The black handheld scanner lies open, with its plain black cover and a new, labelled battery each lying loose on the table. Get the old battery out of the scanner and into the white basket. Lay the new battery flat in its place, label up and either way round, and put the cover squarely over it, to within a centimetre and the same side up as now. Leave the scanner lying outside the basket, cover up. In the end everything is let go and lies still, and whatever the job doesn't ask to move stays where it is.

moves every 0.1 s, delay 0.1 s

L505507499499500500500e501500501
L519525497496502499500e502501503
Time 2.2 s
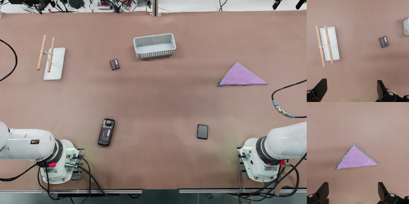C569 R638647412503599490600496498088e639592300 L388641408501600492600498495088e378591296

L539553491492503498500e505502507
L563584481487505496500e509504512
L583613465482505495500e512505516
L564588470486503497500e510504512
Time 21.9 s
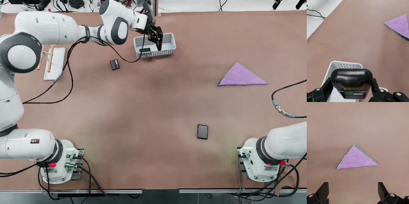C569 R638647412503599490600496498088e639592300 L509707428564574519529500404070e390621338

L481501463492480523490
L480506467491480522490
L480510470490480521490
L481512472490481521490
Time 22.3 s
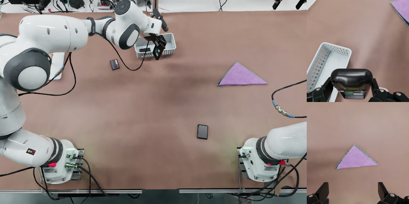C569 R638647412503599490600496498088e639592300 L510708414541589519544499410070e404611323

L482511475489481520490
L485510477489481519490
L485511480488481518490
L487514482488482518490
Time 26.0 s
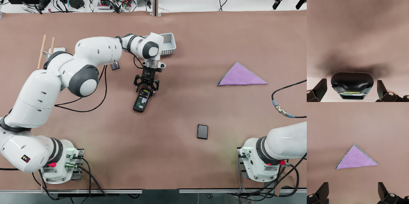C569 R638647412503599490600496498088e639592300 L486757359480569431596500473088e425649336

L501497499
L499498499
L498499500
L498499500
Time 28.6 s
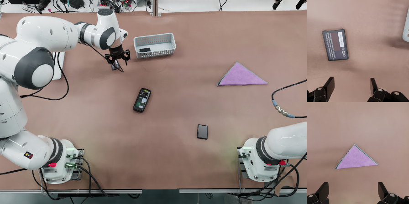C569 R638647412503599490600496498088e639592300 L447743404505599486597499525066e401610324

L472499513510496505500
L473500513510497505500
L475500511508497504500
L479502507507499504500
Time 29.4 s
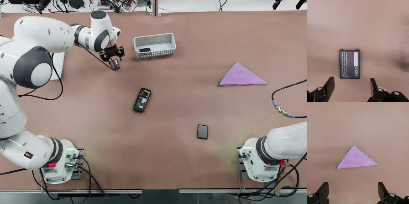C569 R638647412503599490600496498088e639592300 L440745411503600496594498533066e400610324

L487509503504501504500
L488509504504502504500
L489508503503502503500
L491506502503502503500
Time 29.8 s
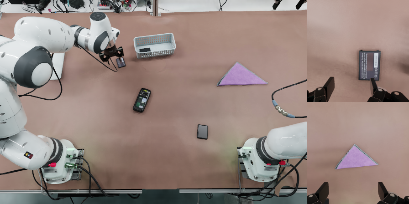C569 R638647412503599490600496498088e639592300 L439747411503600497594498534066e400610324

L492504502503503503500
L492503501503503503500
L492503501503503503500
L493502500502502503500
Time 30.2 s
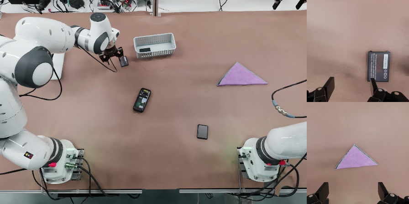C569 R638647412503599490600496498088e639592300 L438748412502600499594499533066e401610324

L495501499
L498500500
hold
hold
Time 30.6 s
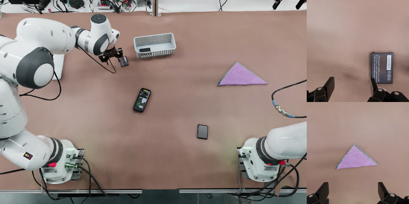C569 R638647412503599490600496498088e639592300 L437748412500600500595500532066e401610324

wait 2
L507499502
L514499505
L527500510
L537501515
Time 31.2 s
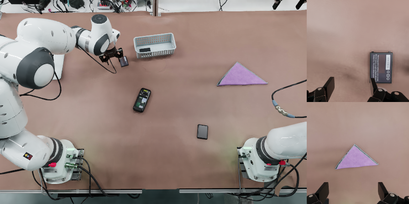C569 R638647412503599490600496498088e639592300 L439748412500600500595500532066e403611324

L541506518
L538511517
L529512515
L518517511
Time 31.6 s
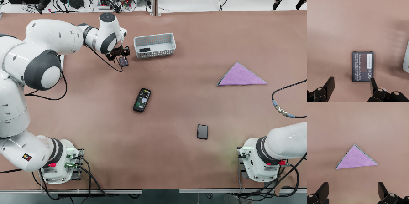C569 R638647412503599490600496498088e639592300 L448748415500600502595500532066e406613325

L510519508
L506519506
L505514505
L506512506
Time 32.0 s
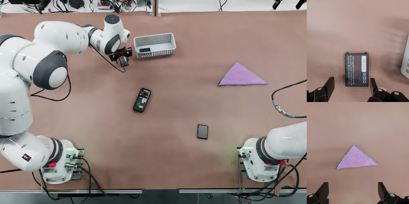C569 R638647412503599490600496498088e639592300 L450753416499600501595501532066e408617328

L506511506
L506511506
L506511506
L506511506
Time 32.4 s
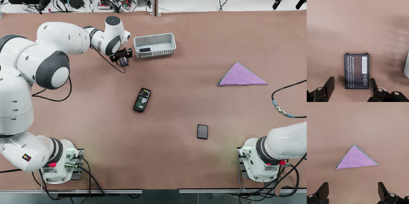C569 R638647412503599490600496498088e639592300 L450755416498600500595501532066e409619329

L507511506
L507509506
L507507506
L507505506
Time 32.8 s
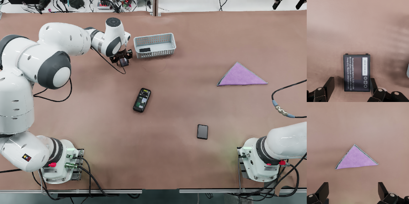C569 R638647412503599490600496498088e639592300 L450757416498600500595502532066e409620329

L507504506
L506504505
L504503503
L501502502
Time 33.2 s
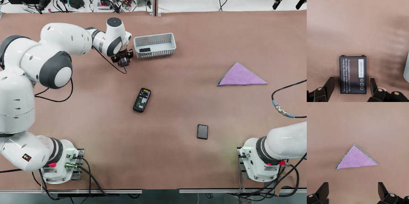C569 R638647412503599490600496498088e639592300 L451758417499600501595500532066e410621330

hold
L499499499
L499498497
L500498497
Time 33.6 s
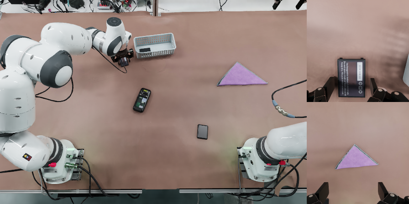C569 R638647412503599490600496498088e639592300 L451758418500600500595500532066e409622331

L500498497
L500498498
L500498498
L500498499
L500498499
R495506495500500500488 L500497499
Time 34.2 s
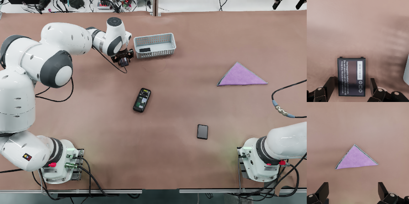C569 R638647412503599490600496498088e639592300 L451758418500600500595500532066e409622331

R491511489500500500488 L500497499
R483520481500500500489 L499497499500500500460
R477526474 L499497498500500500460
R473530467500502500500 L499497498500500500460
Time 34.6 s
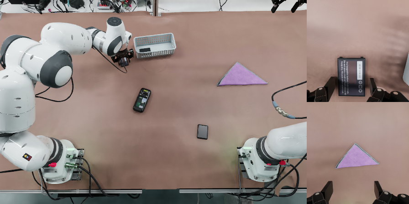C569 R636652410504599488600496499076e638591298 L452758418500600500595500532050e409622331

R472530462 L499498498500500500460
R473530461 L499498498500500500460
R474530461 L499499498500500500460
R474531461501502502500 L499490498
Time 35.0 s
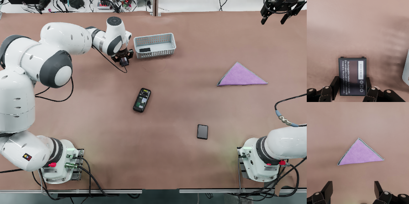C569 R629659402505599487600495498076e637590292 L452758418500600500595500532050e409622331

R473531461501503502500 L499482498
R473531461501503503500 L500468496499503500490
R473530462501503502500 L500458494498505500490
R473530462501502502500 L501453490497507501490
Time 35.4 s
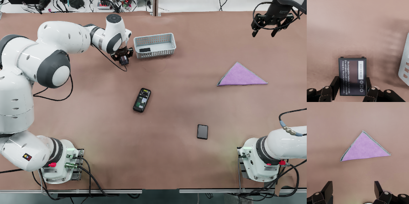C569 R622669393504599486600495497076e637589284 L452753418500600499595501532050e408619329

R473529462501502502500 L503452486497509501490
R474529462502503502500 L506457478497510501490
R474529462502503502500 L508464472497510502490
R475529461502503502500 L510475464497510502490
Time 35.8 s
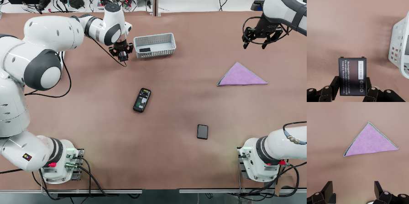C569 R614679382504599485600495496076e637589277 L454736413499600494597502524050e405612323

R475528461501503502500 L511484459498511503490
R476528461501503502500 L511492456498511503490
R476528462501502502500 L510496454498511503490
R476528462502502502500 L510497454498511503490
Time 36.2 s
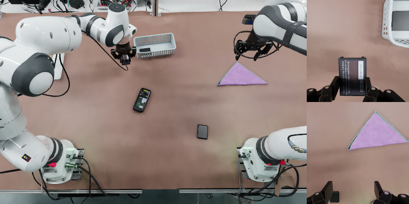C569 R607688372503599483600496495076e637589272 L460732400497600491599505515050e405607317

R477527461502503502500 L509497455498511503490
R477527461502503502500 L509496456498512503490
R478526461502503502500 L509496456498512503490
R479526461502503502500 L510496457499511504490
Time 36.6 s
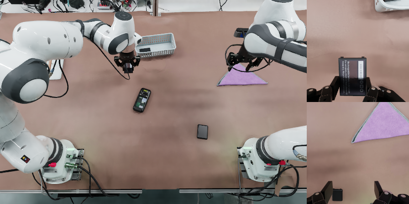C569 R601696364503598483600496494076e637589268 L464731387494599488600507506050e405604313

R479526461502503502500 L510496457499511504490
R480526460501503502500 L511496458499511503490
R480526460501503502500 L511496458499511503490
R481526461502503502500 L510496459499510503490
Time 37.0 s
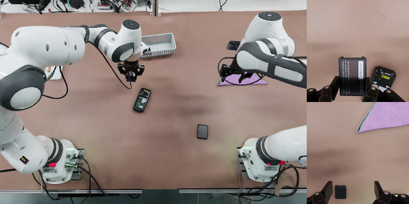C569 R594705352501598481600497492076e637590263 L469730371490598485599509494050e405601308

R481526461502503502500 L510496459500510504490
R482525461502503502500 L511496459500510504490
R483525461502503501500 L512497459500510504490
R484524461502503501500 L512501459500510503490
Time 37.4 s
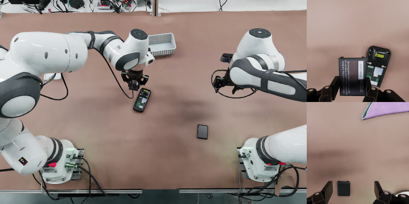C569 R588714341500598480600498491076e638590261 L474729357485597483598512483050e406600304

R484524461502502501500 L512506461500509503490
R484524461502502502500 L509517466500509504490
R485524461502503502500 L508526471500509504490
R485525462502503501500 L506535482501508504490
